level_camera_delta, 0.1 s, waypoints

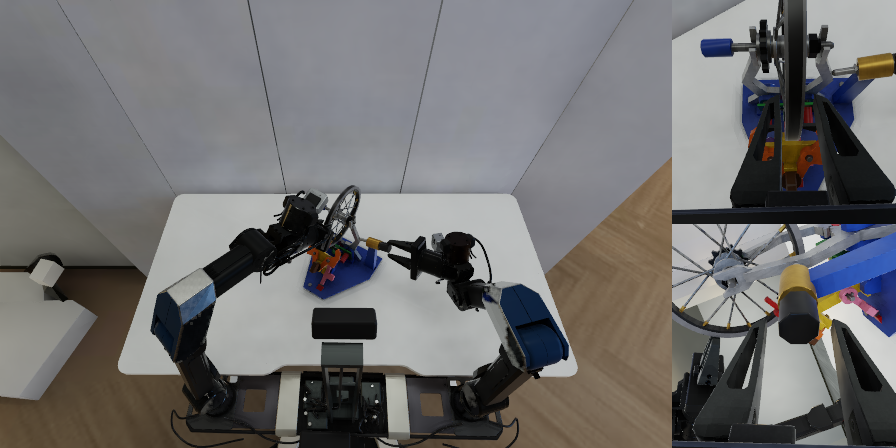R 142 794 466, -80 30 52, 9 92 -38, 41. L -34 700 481, 44 60 67, 84 0 -54, 23. Camera 951, -1 82 57, 100 1 0

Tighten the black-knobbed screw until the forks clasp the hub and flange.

R509496495501499499501 L499500500500500500502
